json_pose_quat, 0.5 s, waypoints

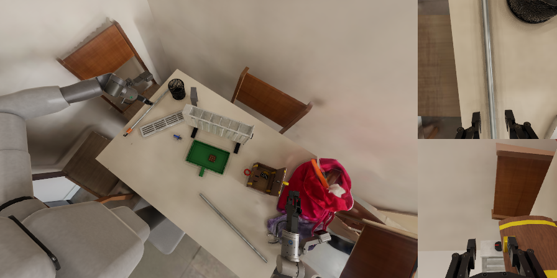R 518 -468 192, 91 41 -1, 2 -5 -100, 39. L 516 375 62, 31 -1 -95, -1 -100 0, 30. Camera 353 -161 871, 22 16 -96, 58 -81 0
{"right": {"position": [0.518, -0.468, 0.192], "rotation": [0.580, -0.606, 0.369, -0.400], "gripper": 0.039}, "left": {"position": [0.516, 0.375, 0.062], "rotation": [0.003, 0.987, -0.006, 0.158], "gripper": 0.030}}

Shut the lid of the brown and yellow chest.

{"right": {"position": [0.534, -0.451, 0.165], "rotation": [0.581, -0.605, 0.370, -0.400]}}
